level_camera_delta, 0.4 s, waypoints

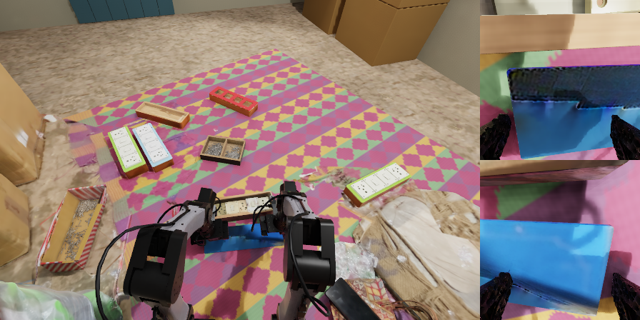R 132 860 373, -17 99 4, 98 16 9, 89. L -96 860 350, 15 99 7, 98 -16 10, 89. Camera 881, 0 76 65, 100 0 0

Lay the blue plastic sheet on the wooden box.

R498508499499499501490 L502507500500500500490
